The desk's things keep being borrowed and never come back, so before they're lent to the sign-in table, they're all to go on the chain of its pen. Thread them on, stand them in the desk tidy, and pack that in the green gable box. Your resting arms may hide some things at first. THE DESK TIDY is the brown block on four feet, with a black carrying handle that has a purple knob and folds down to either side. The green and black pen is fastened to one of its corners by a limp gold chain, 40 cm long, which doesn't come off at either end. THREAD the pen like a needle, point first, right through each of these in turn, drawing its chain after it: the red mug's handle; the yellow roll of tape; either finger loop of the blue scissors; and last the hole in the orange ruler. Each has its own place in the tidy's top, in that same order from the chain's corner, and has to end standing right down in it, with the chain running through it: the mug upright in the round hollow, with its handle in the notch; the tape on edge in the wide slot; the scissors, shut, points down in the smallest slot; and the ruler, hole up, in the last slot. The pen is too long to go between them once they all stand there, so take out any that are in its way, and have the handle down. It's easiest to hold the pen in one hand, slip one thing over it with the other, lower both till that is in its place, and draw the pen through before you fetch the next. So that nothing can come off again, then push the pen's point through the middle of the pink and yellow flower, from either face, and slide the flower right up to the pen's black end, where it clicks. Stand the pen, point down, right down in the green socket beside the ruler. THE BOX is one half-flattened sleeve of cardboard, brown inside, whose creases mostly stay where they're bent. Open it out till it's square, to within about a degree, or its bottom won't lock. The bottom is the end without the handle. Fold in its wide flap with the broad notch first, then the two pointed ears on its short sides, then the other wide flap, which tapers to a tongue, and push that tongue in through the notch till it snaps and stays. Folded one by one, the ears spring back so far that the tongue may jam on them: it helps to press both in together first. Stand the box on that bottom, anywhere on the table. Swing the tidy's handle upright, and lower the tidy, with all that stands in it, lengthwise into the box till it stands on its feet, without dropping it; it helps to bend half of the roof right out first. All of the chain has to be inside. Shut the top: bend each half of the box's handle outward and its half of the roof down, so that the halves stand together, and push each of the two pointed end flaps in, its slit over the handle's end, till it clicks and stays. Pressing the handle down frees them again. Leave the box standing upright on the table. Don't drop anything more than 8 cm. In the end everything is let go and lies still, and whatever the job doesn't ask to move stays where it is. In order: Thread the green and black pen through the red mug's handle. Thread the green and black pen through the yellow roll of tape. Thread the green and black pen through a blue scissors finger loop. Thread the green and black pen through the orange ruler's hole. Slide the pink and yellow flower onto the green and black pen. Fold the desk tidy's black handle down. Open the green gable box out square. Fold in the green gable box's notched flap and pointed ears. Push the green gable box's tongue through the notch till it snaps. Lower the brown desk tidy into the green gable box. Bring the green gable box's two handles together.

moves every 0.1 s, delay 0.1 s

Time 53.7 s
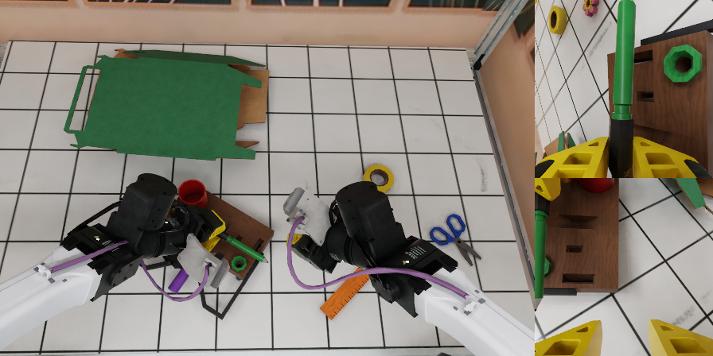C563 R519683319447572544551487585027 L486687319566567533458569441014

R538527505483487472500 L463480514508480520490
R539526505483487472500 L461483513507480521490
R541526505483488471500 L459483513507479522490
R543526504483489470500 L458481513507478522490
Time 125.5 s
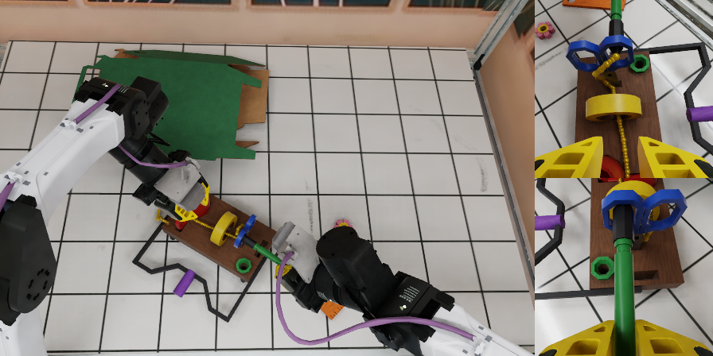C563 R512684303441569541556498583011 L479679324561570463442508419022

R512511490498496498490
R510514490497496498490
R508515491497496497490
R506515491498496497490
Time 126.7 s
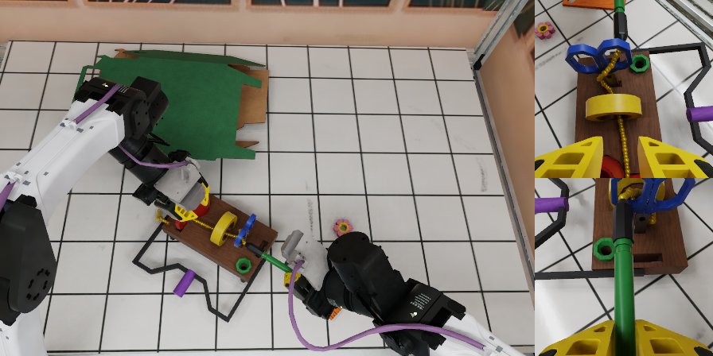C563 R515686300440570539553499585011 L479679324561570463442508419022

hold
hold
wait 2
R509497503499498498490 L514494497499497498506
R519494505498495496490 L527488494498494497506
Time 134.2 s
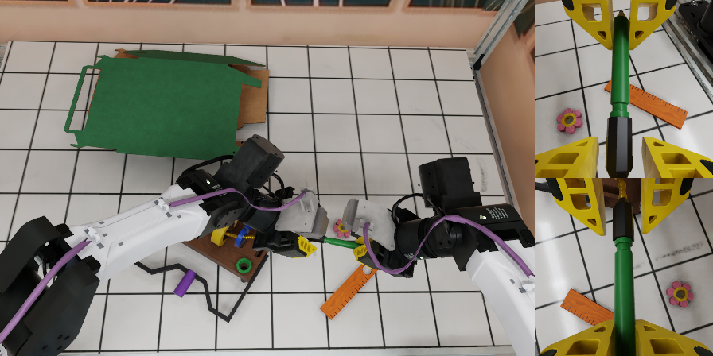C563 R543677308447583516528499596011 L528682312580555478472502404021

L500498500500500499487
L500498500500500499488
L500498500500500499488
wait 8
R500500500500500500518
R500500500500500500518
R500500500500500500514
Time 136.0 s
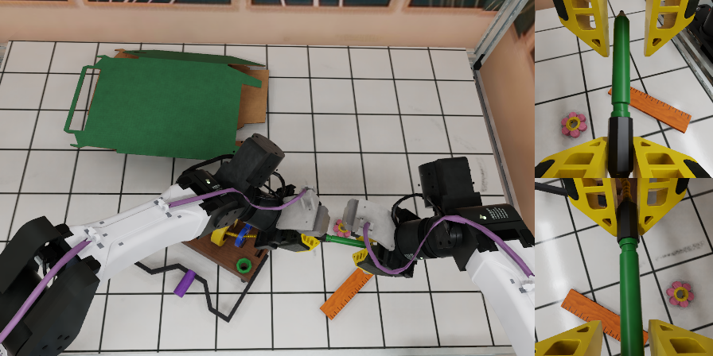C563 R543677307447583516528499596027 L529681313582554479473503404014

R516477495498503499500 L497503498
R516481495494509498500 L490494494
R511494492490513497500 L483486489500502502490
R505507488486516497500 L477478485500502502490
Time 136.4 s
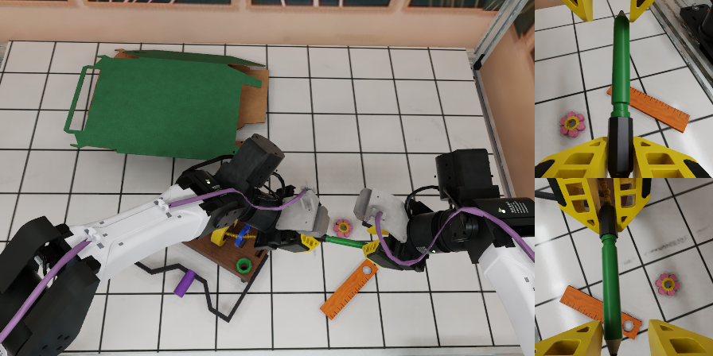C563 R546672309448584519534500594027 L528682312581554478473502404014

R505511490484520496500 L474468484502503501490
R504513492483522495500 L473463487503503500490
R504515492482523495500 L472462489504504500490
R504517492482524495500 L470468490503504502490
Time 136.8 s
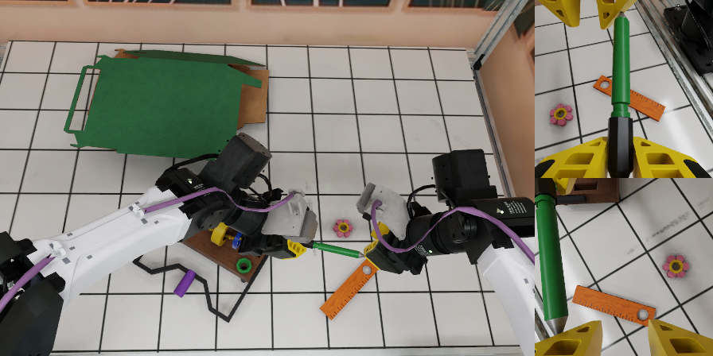C563 R547673308453587518551510585027 L521674308579556477471501404014

R504518492481524495500 L469471490503504503490
R504520492481524495500 L468472492503505504490
R504520492481524495500 L468469493504506504490
R505520491481524495500 L468468495505507504490
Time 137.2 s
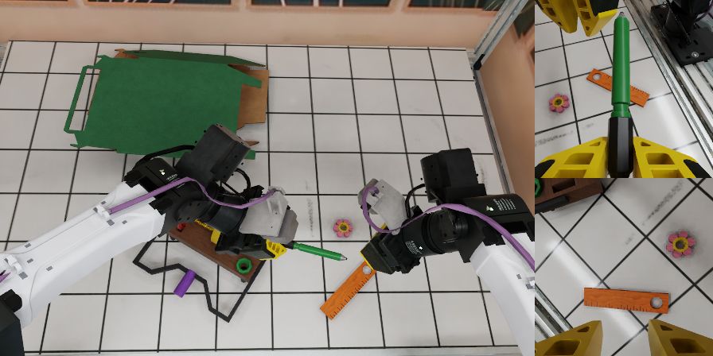C563 R547675308459590515567519572027 L513669306577559475469501405014

R505520491481524495500 L466469493504508505490
R505521490481524495500 L464472494504509506490
R504520490481524494500 L462474495504510507490
R504520489481524494500 L462480500504511508490
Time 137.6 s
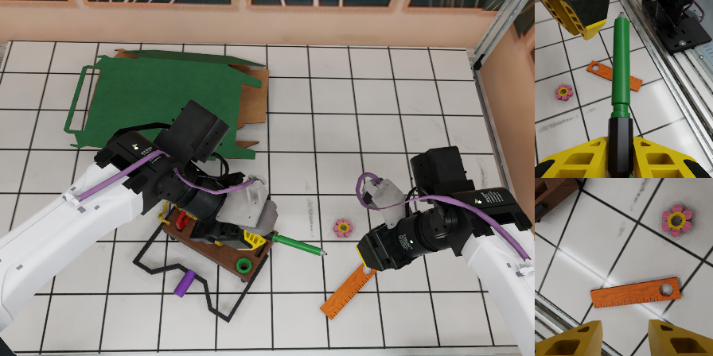C563 R548679308464593510583527548027 L504660307573563474464504407014

R505520489480524494500 L462487504504512510490
R505519489480524494500 L470504510503512513490
R505519488480524494500 L476519515501512515490
R505517489481523494500 L487530515500510514490
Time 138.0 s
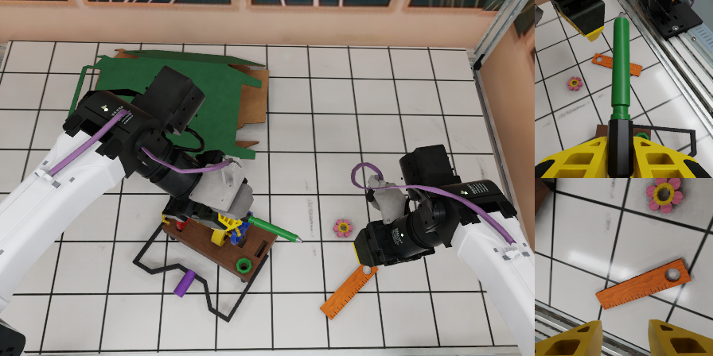C563 R548683307468595504592530526027 L497652311570567474457510410014

R505516489482523494500 L494533515500509512490
R505515489482523494500 L500532514500507510490
R504514489483521494500 L504529515500505508490
R504511489485516495500 L503523510500503506490
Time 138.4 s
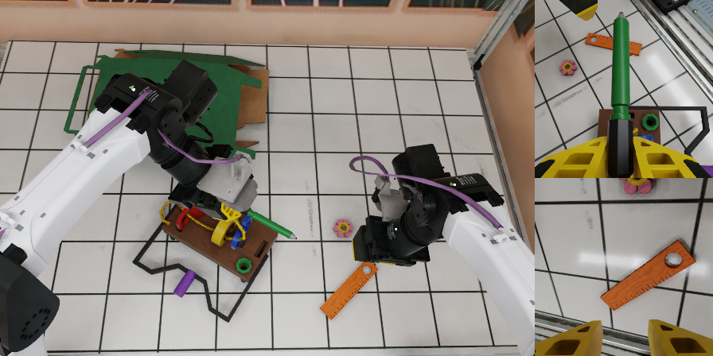C563 R549687307470595496595529496027 L497662318561573469449506414014

R504511489485517495500 L499515506500502505490
R505511490484518494500 L498508503501502504490
R505512490482521494500 L498507502501502503490
R505512490481522494500 L498506502501502503490
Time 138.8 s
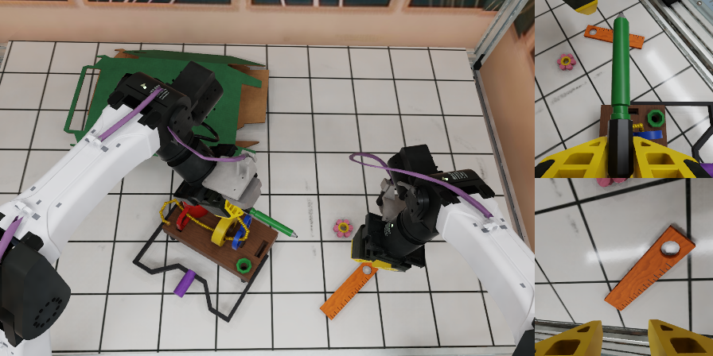C563 R549690306471595490594526476027 L497665319559574469449505414014

R505511491481523494500 L498506502500502503490
R504510491482523495500 L498506502500502503490
R504506492486517496500 L498506501500502503490
R504505491486517496500 L497505499499501503490
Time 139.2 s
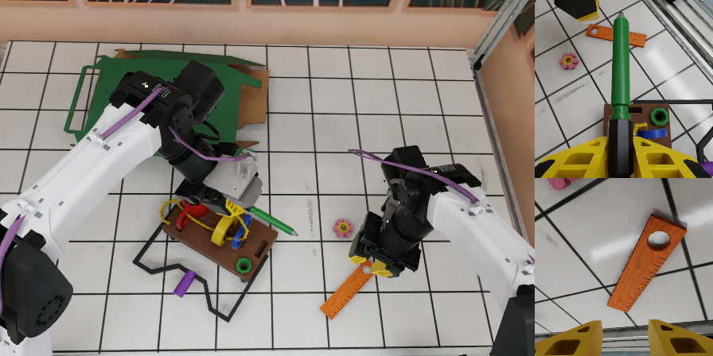C563 R549694305473594482588517455027 L497665321559575469448506415014

R503505491485518497500 L497503497498501503490
R503505491486515497500 L498501497
R503506490485517497500 L499500498
R502506490484518497500 L499500498
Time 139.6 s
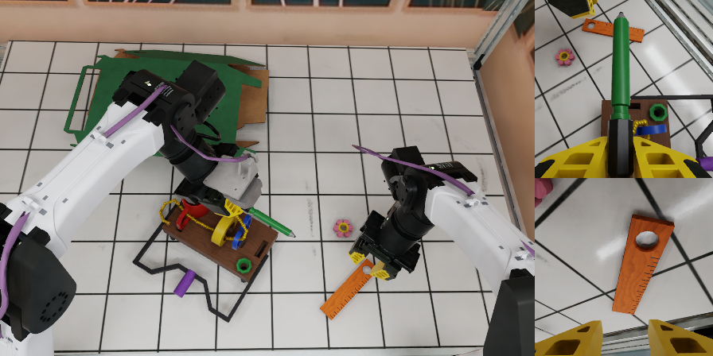C563 R550696305472593478580510441027 L497666321557576468447504415014

R502504490485516498500
R502502490488511499500
R502499491491506499500
R501498491493503500500
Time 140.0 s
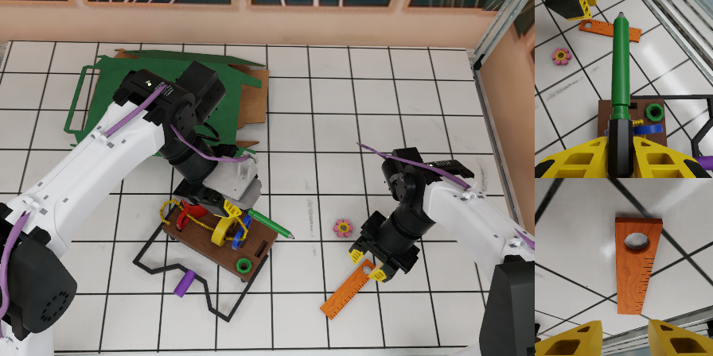C563 R550698305470592475572504430027 L496666320556576467447503415014

R502499490493502500500
R502499490493502500500
R502499491494501499500
R501499493496500499500
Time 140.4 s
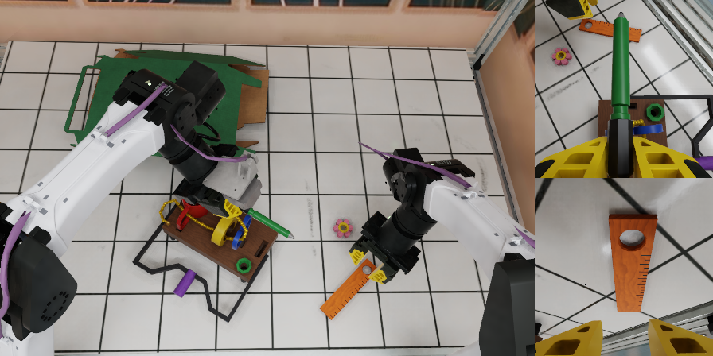C563 R550698304470591473570502429027 L496666320556576467447503415014

R500499496
R500500498
hold
hold
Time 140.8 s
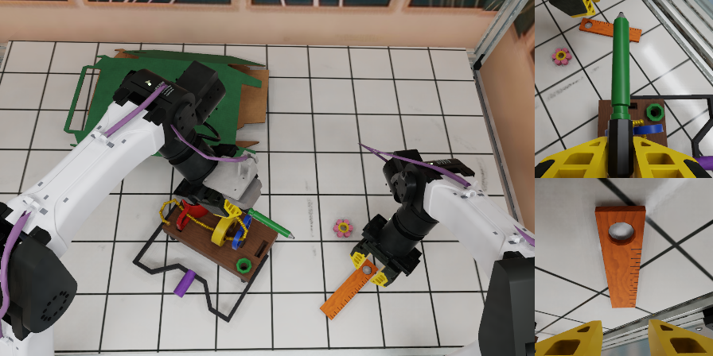C563 R550698303470591470570500429027 L496666320556576467447503415014

hold
R499511500500500500520
R499520500500500500520
R499520501500501500511
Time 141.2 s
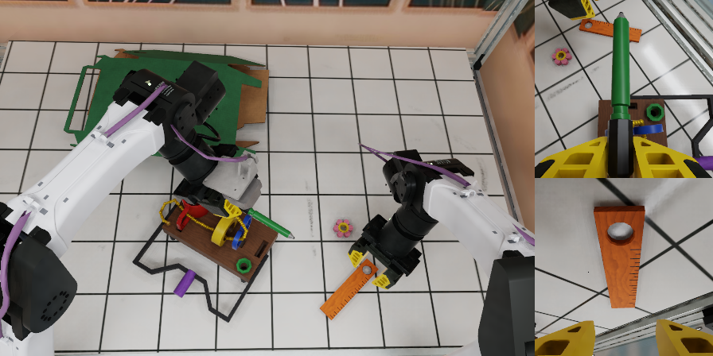C563 R550698303470590469570499428041 L496666320556576467447503415014

R498524501
R498524501
R498524501503500501500
R498523501503500501500
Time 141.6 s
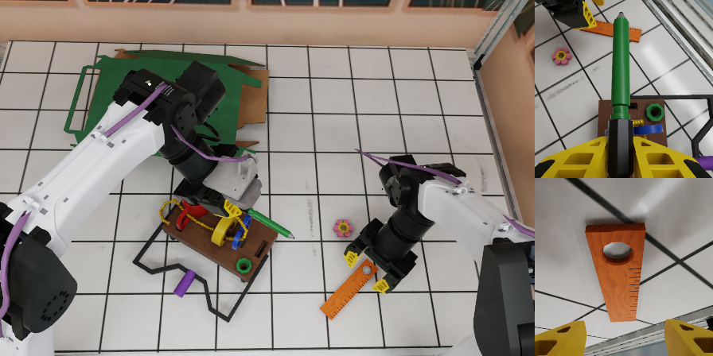C563 R550703302470590468569497428047 L496666320556576467447503415014

R498520503504500501500
R498518502503500501500
R498517502
R498517501
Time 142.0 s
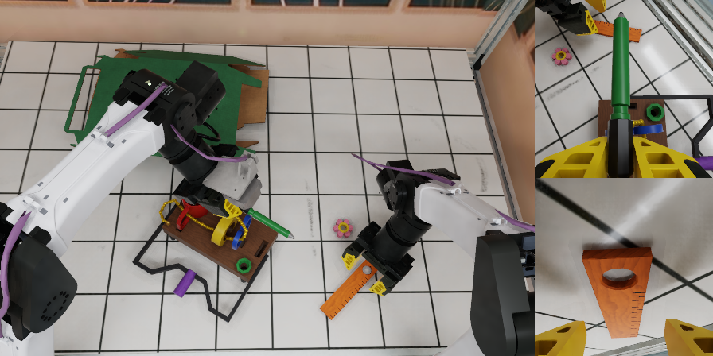C563 R550707303470590468569498428047 L496666320556576467447503415014

R498517500
R499514499
R499511499
R499509499
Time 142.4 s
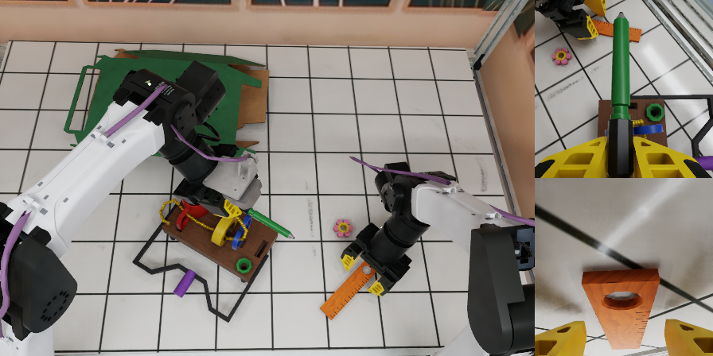C563 R550710303470590468569498428047 L496666320556576467447503415014

R499508498
R499508498
R499506499
R499503501
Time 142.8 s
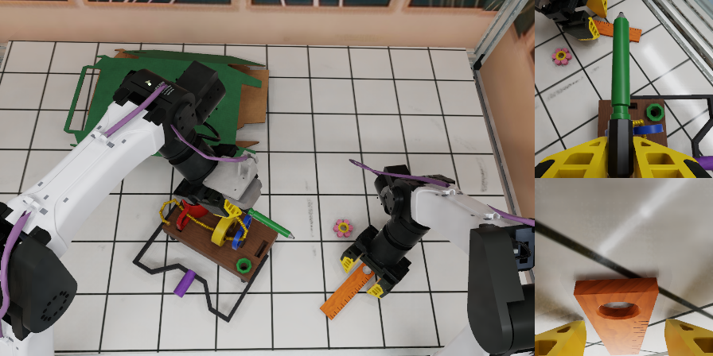C563 R550711302470590469569498428047 L496666320556576467447503415014

R499502501
R499502501
R500502500
R500502500
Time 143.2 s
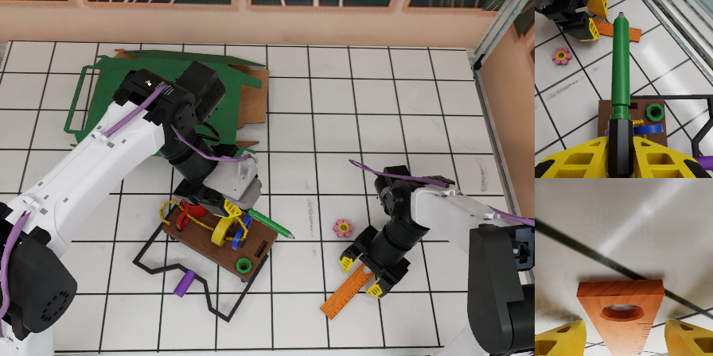C563 R550711303469590469569499427047 L496666320556576467447503415014

R501502500
R501502500
R501502500
R501502500
R501502500
R501502500
R501502500501499499470
R501502500501499499470
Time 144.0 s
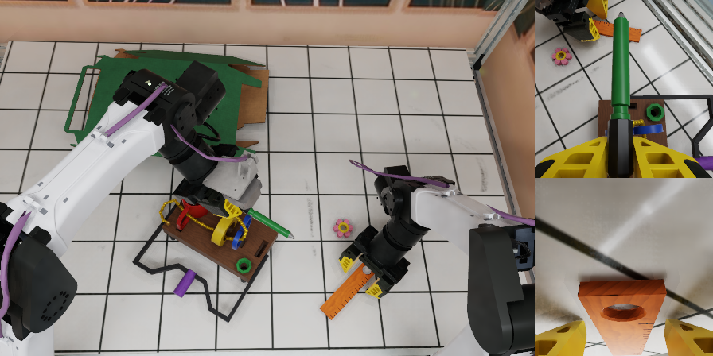C563 R549711303468590470569500427040 L496666320556576467447503415014

R502502500501499498484
R502502500501499498489
R502502500501499498489
R502501501501499498489
R502487500
R502473501
R499460501506495499490
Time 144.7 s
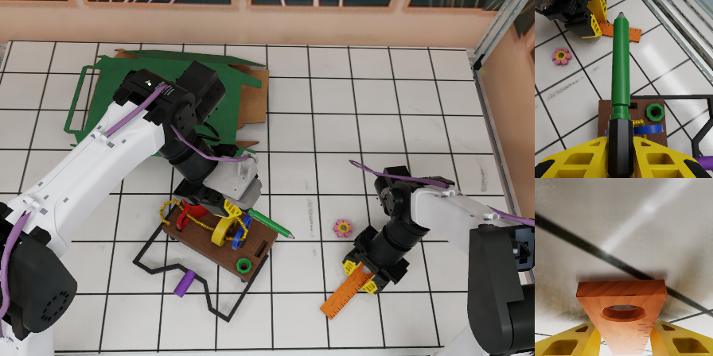C563 R549711303468590470569500427029 L496666320556576467447503415014

R496448501511491500490
R492447500516487501490
R492452498517484501490
R493460496517482501490
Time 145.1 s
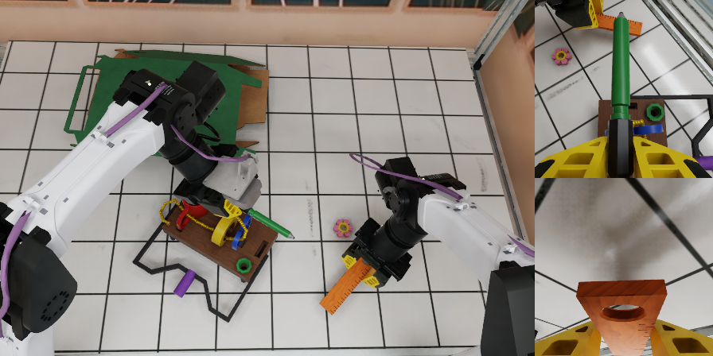C563 R547701304469593480573510433029 L496666320556576467447503415014

R493465497518481501490
R493467498519481501490
R493469498520481500490
R493472499520481500490
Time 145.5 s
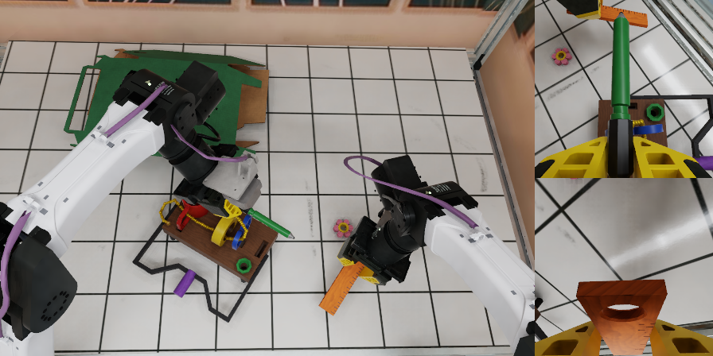C563 R543692304469595493583523449029 L496666320556576467447503415014

R493474499520481500490
R493476501521481501490
R493477503523481501490
R492476505524481502490
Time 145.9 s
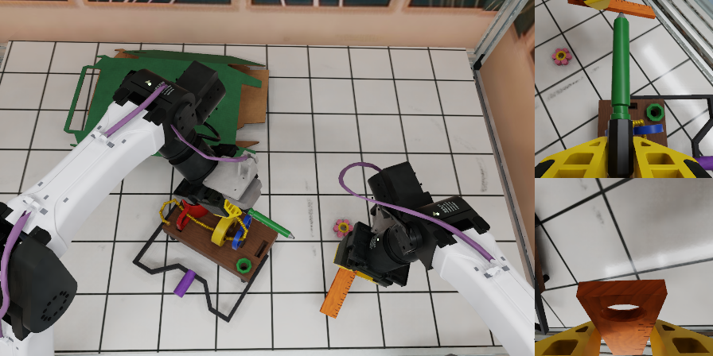C563 R541686302469595504590531468029 L496666320556576467447503415014

R490476507526481502490
R489476508526481502490
R489476509527480502490
R489475510527481503490
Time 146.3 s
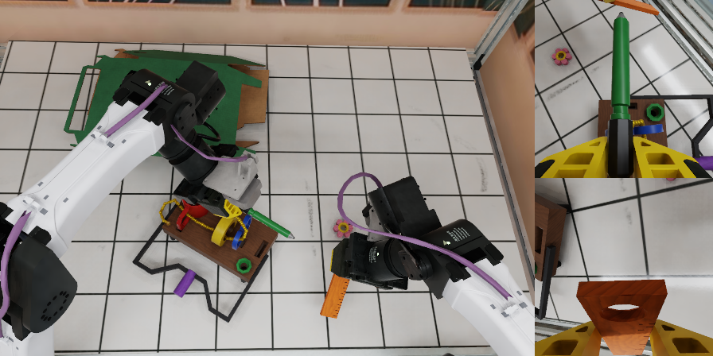C563 R538683301465593514592536487029 L496666320556576467447503415014

R488474511528481503490
R487473511528481503490
R486473512529480503490
R486473512529481503490
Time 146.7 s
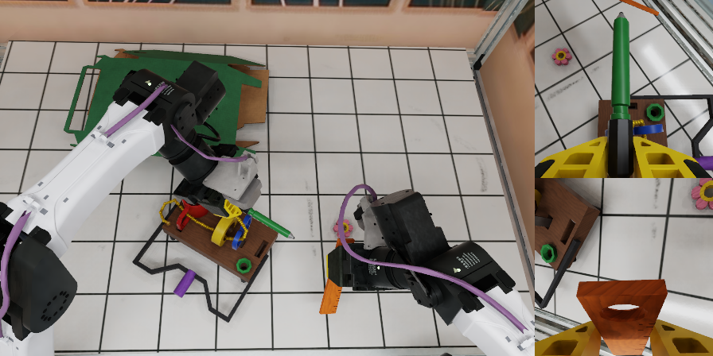C563 R535679301459587527591539514029 L496666320556576467447503415014

R486472512530481504490
R485471512530481504490
R485470512531481505490
R484469512531480505490
